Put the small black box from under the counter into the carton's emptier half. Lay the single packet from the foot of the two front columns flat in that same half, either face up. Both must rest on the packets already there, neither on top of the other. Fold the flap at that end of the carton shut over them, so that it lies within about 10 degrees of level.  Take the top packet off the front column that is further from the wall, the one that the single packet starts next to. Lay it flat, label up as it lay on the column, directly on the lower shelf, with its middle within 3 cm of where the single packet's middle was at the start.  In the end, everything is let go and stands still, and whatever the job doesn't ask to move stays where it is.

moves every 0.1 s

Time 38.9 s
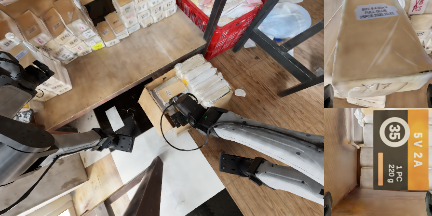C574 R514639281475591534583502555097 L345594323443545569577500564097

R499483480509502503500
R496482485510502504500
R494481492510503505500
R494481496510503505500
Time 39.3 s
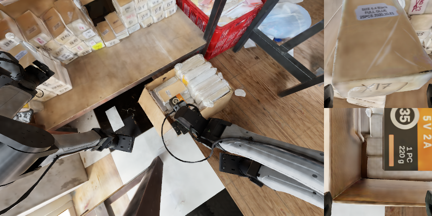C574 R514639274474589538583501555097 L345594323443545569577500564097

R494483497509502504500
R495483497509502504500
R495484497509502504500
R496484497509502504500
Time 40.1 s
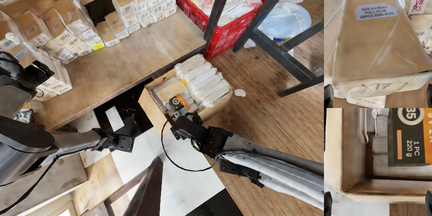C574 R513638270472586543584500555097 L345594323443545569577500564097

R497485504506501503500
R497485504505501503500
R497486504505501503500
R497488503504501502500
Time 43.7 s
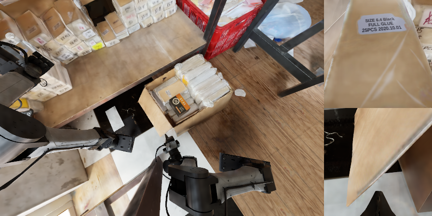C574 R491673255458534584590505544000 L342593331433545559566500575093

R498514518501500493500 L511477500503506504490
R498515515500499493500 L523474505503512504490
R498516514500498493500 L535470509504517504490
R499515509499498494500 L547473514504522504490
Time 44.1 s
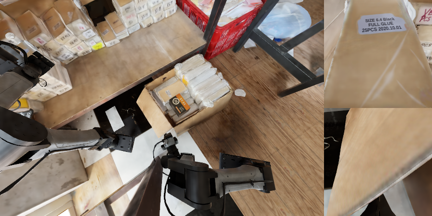C574 R489672259459533585591503542000 L345593331435547560568500573093

R501516505499498494500 L556478520505527504490
R503515502499498494500 L546479518506524505490
R503515502499498494500 L542490519506523504490
R503515502499498494500 L541501519505522504490
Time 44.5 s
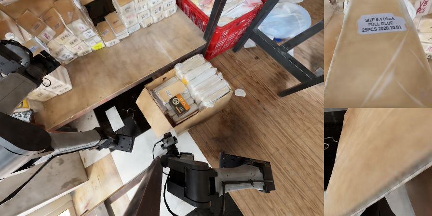C574 R488673260459533585591503542000 L353593333442547566576501565093

R503515502499498494500 L536515517504520503490
R504514502499498495500 L532527516503518502490
R505511501500499495500 L529531514502516499490
R504507500500499497500 L526545512500515496490
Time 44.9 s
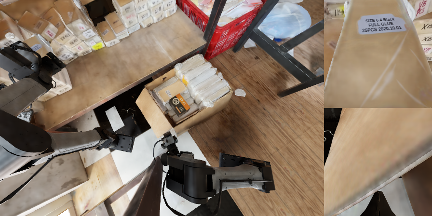C574 R489676260460536584590500543000 L354594335442539571579505562093

R501502499 L524559512498514494490
L524566509496513491490
L524575505493512489490
L518564499493509491490
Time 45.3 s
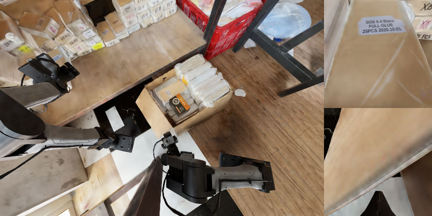C574 R489676260459536584590499544000 L358616336450550571582503557093

L510524505503508499490
L503496512510507503490
L505496510509507503490
L506496509509507503490
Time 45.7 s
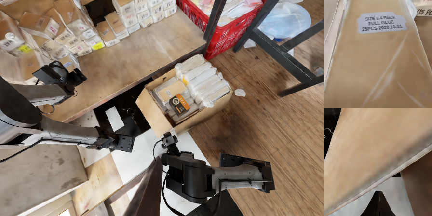C574 R489676260459536584590499544000 L360626335453555569583502555093

L503488510511506505490
L500480514513505507490
L498476515514505507490
L498476514514505508490
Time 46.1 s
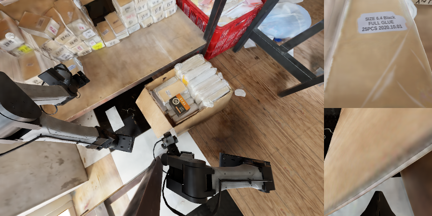C574 R489676260459536584590499544000 L360630335454557568584501555093

L498477513514505507490
L499478513514505507490
L499476512513505507490
L500473512513505507490
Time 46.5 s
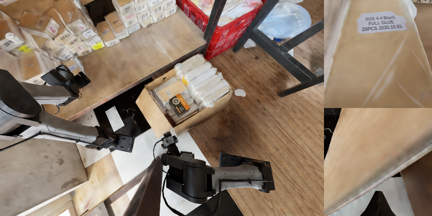C574 R489676260459536584590499544000 L360632335454556569584501555093

L500471511513505507490
L500472511513505506490
L500472511512505506490
L500473511512505506490
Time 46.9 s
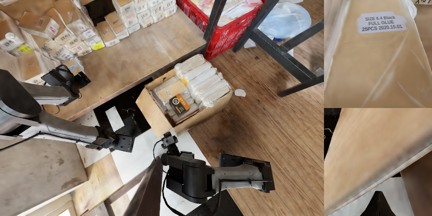C574 R489676260459536584590499544000 L360632336455555570584501554093

L499473511512505506490
L497473510511503507490
L496475509509502507490
L495477507508501506490
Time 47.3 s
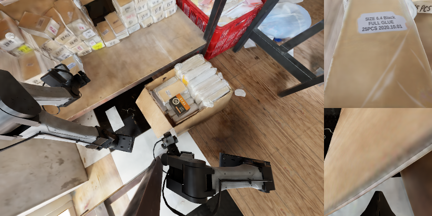C574 R489676260459536584590499544000 L361630337456551574586499552093

L496482505506501505490
L497486503504500504490
L498490501502500503490
L500494500
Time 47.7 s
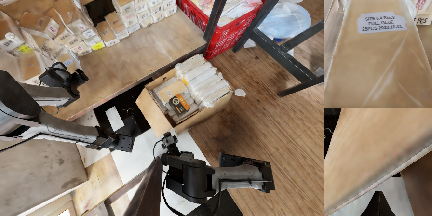C574 R489676260459536584590499544000 L360625338455545577586499551093

L500498500
hold
L500503499
L500503499
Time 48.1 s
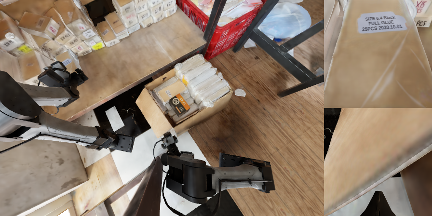C574 R489676260459536584590499544000 L360624339454544577586500551093

L500503499
L500503499
L500503499
L500503499
L500503499
L500502499
L500502499
R500492500501500500500 L498508500498500499490
R499484500503500501500 L496514500497501498490
R497470499504499502500 L493522501496501497490
R493457499506498503500 L491530502495502496490
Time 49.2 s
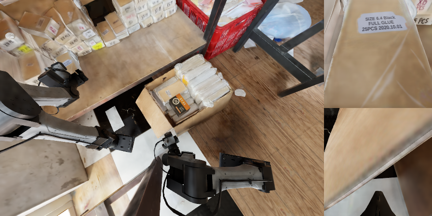C574 R491675260460535585590497543000 L359627337454546576586501551093

R487444499506495505500 L492531504495503496490
R483439498506493506500 L494524507498504498490
R484451497504493505500 L494509511501504500490
R484452497503490505500 L495505511502503500490
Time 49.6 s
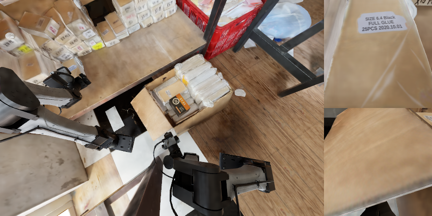C574 R490661260457530585588496547000 L358634336456551574586501551093

R483450496502488505500 L497507509502503500490
R484452496502488505500 L497507508
R484447498502489506500 L497507508
R488445501501489506500 L498506507
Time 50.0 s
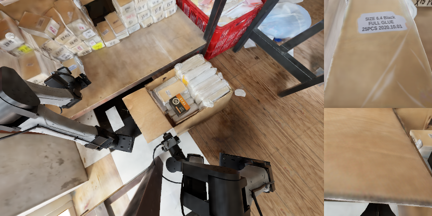C574 R489650259449529581584495554000 L357635337456550575587501550093

R491450503501491505500 L498506506
R497451507501493505500 L498505506500502498514
R505456510500495502500 L498505506500502498505
R509468509500496500500 L499505505500502498505
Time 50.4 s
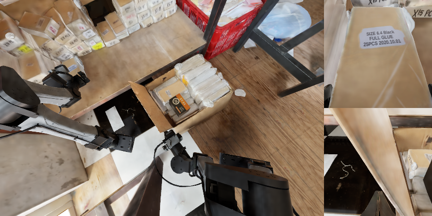C574 R491636262445525580582500557000 L356631340456545578587501549097

R515472513499498499500 L503517498496501496500
R520479515499498497500 L504520494494500495500
R520485513498498496500 L504519493494500495500
R523489515497498497500 L507515488494499495500
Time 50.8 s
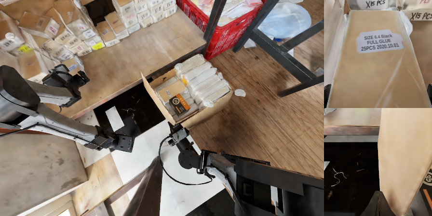C574 R498629268448525582584500554000 L356631341457544579588501548097

R525495516495498496500 L509513484494499495500
R524499513495497495500 L509512483494499495500
R524504515493498495500 L514506477494499495500
R523510514491496494500 L517498472494499496500
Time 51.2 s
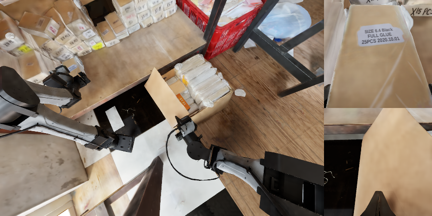C574 R506628274452529582586500551000 L356632339457545578588500548097

R519511510492496494500 L517495475495499497500
R519517509490496494500 L519485478496499497500
R517522508488495494500 L523482478495499496500
R512518505490495495500 L521490480494499496500
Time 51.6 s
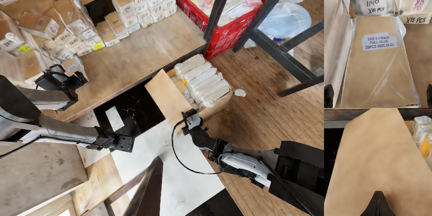C574 R516634281457540581588499547000 L359622334456543579588501548097

R508516503491495496500 L521487487495498496500
R503516499492494497500 L522489492494496495500
R502515499493494497500 L524489495494495495500
R502516500493495497500 L519479502497492496500
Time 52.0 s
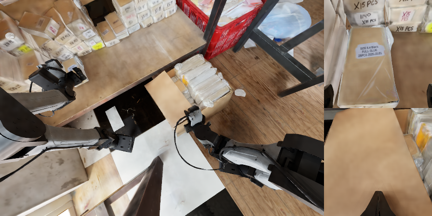C574 R519637283458546579588500547000 L365615335456543579588502547097

R501518498493495496500 L513474509499489497500
R499518498493495496500 L510472512500488498500
R498516499494495497500 L507473515500486499500
R497513500494495498500 L504474517500485499500
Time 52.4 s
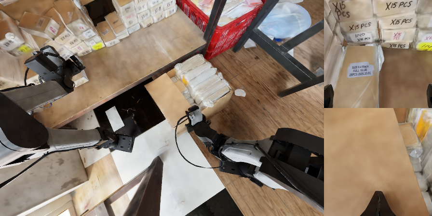C574 R521642283460552576588499547000 L369604344451539578585502552097

R495510501495495499500 L501476517500485499500
R493505501497495500500 L497483520499485499500
R491503500498495500500 L494494522497485498500
R491501500498495501500 L494501520496486497500
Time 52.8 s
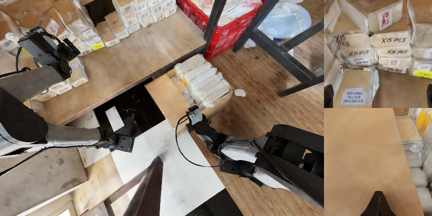C574 R522645283460554574588498548000 L368593355444533576580501560097

R492494500497496501500 L494499522497487498500
R492489499496496500500 L493496524497487498500
R493486499496496500500 L493497520497488498500
R491479497497496501514 L495499518497489498500
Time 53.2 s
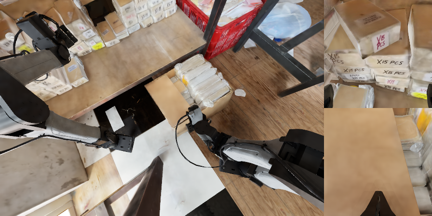C574 R522643283461556573587498548001 L365587365437530572576500566097

R492479493496497500507 L496502516496489498500
R492479486495497500529 L498507509495491498500
R492478482495498500523 L500511501495493498500
R492482477497500500540 L502514493494495498500
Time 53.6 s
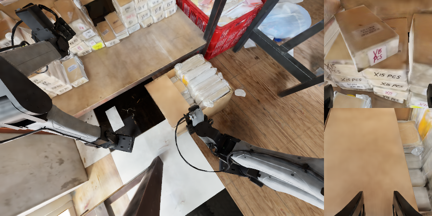C574 R521636279459557571586499550037 L364585370434529569572500569097

R494486478498501500528 L502514492495495497500
R496490484498502500515 L502514493495496497500
R499489488499503501529 L503514493495496497500
R498488490499504501528 L503512494495497498500
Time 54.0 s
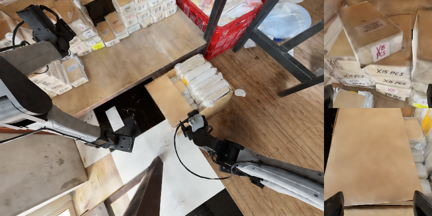C574 R520635273461559571586498550079 L364587369433531567571501571097

R496487490500503502514 L503509496497498499500
R495487492500502503500 L502506497
R495487494501502503512 L500504498
R495486494501502503512 L500503499
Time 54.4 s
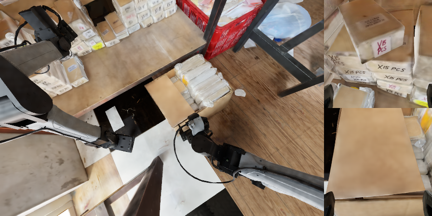C574 R520634270462559571587497549094 L364588369432533565570501572097

R494486493501502503506 L500503499
R494485495500502504500 L500503499
R494486498500502504500 L500503499
R495487500500501504500 L501503499
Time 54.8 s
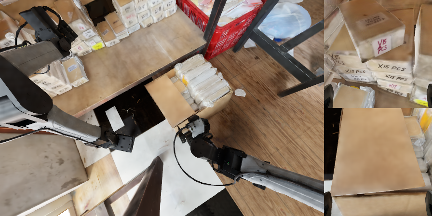C574 R520633268463559572588497548097 L364588368432533565569502572097

R495489500500501503500
R494489500500500503500
R494489500500500503500 L500498501
R493489500500500504500 L500498501
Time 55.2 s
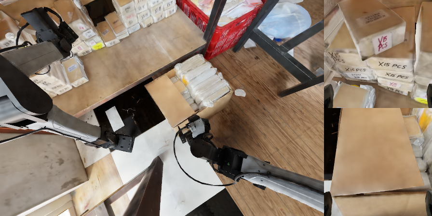C574 R520632268463558572588498547097 L364589368432534565569502572097

R494490500501500503500 L500498501
R496494500 L500498501
L500498501
L500498501
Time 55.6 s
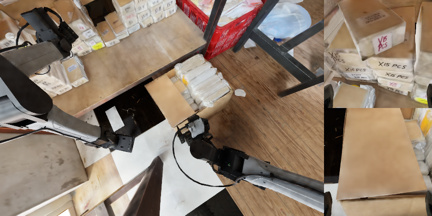C574 R518630268462557572588499548097 L364589368432534565569502572097

L500498501
L500498501
L500498501
L500498501
L500498501
L500498501
L500498501
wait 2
L501499506499502499460
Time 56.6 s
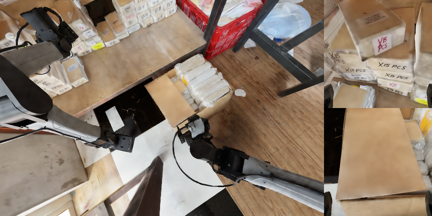C574 R519630268462557572588499547097 L364589368432533565569502572088

L502499512499505499460
L504499520498507498460
L505500526497510498460
L505501529496511497460
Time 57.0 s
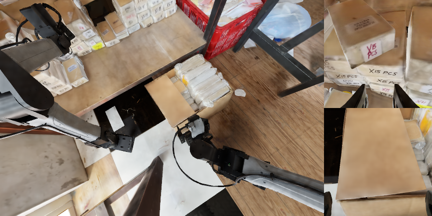C574 R519630268462557572588499547097 L365587374436533569573500568021

L505504528494511497471
L502506529494510497487
L498508528494508498500
L497509519494505498500
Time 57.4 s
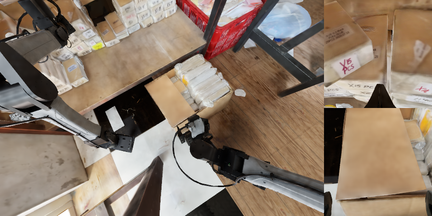C574 R519630268462557572588499547097 L366587384443535574579499561000

L494510515494504498500
L492508512495502499500
L490506513496502499500
L490506511496501499500
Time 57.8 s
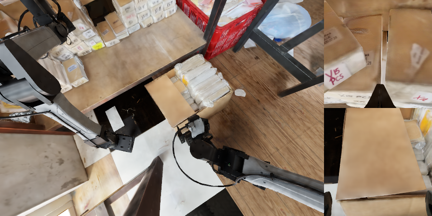C574 R519630268462557572588499547097 L364588389445536575580499559000

L492507507496501499500
L493506506496501499500
L493506506496501499500
L492505507496501499500
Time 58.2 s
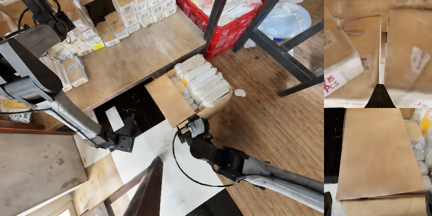C574 R519630268462557572588499547097 L363589391446537575581499559000

L491506507496501499500
L492506505496500499500
L494507503496500499500
L495507501496500500500
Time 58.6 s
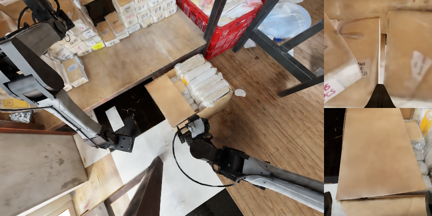C574 R519630268462557572588499547097 L362589393446538575581499559000

L495506500496500500500
L495505500497500500500
L495505500497500500500
L496505500497500499500
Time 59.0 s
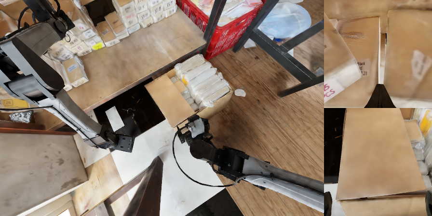C574 R519630268462557572588499547097 L362589393446538575581500559000

L496504499
L497503499
L499502499
hold
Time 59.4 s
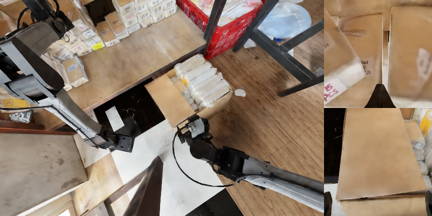C574 R519630268462557572588499547097 L361590393446540574581501559000

hold
hold
hold
L497500506
L494501511
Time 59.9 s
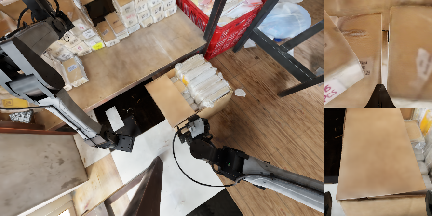C574 R519630268462557572588499547097 L361590394446540574581501559000

L491503516
L488505516
L487505513
L488504511
